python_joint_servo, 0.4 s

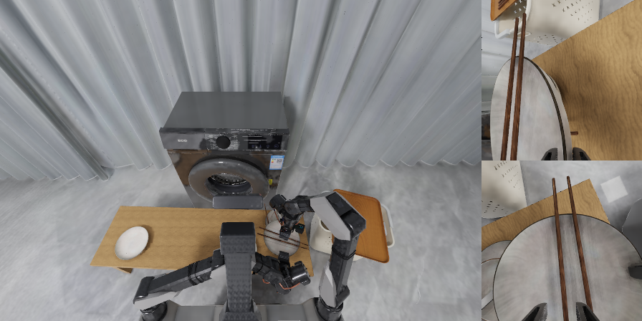R joints 35 92 -56 34 -13 147, 239 -207 502, 0 -1 -100, -91 43 0, 18. L joints -87 155 -116 20 63 39, 149 -185 444, 68 -16 -71, -69 16 -70, 7. Camera -90 -29 1393, 66 2 -75, 0 -100 -3
right.servo_j([0.606, 1.606, -0.969, 0.602, -0.222, 2.562])
right.gripper.move(0.018)
left.servo_j([-1.511, 2.703, -2.023, 0.354, 1.108, 0.678])
left.gripper.move(0.007)

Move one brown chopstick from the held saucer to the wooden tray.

right.servo_j([0.644, 1.627, -0.996, 0.615, -0.233, 2.549])
left.gripper.move(0.000)
